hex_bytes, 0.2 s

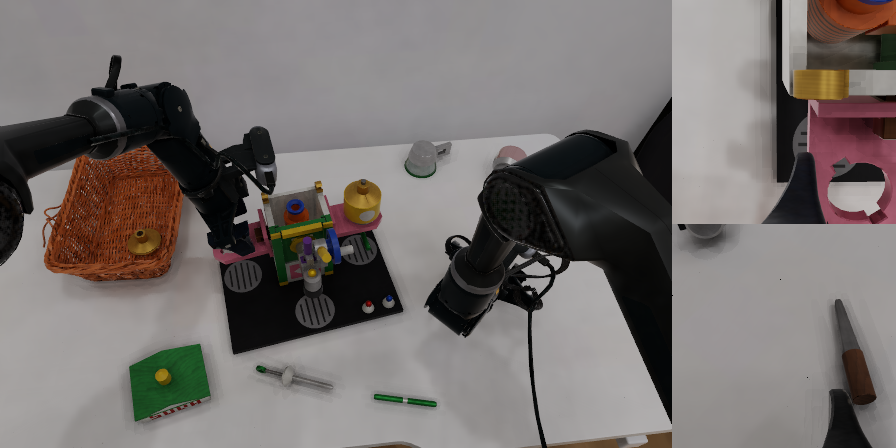R 268 655 417, 53 56 64, 74 6 -67, 32. L -136 555 414, 26 96 7, 26 0 -97, 66. Camera 695, 0 80 60, 100 0 0

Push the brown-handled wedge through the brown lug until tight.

7FF7F38927DA8067D0ADF800800800800800800584
